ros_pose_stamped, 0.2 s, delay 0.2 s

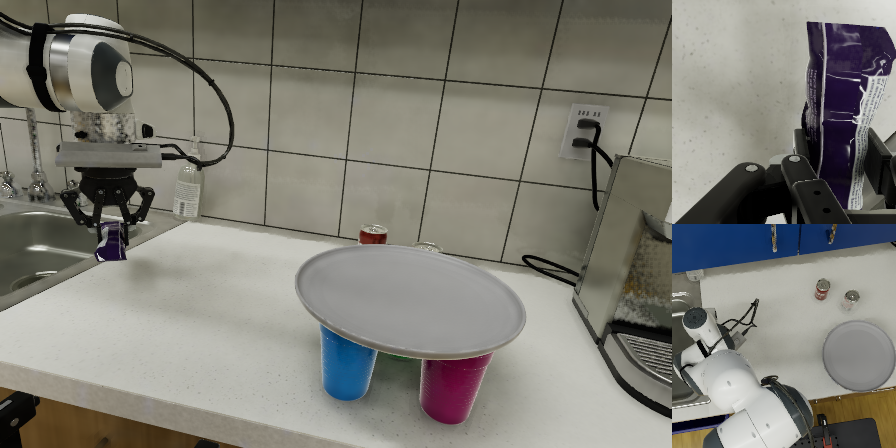R 532 229 70, 0 0 -100, -65 76 0, 36. Camera -28 -254 333, 94 16 -30, 19 -98 9
pose: {position: {x: 0.5320, y: 0.2291, z: 0.0696}, orientation: {x: -0.347, y: 0.938, z: -0.001, w: 0.001}}
gripper: {position: 0.0362}

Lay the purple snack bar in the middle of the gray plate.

pose: {position: {x: 0.5303, y: 0.2273, z: 0.0721}, orientation: {x: -0.342, y: 0.940, z: 0.002, w: -0.001}}
gripper: {position: 0.0001}
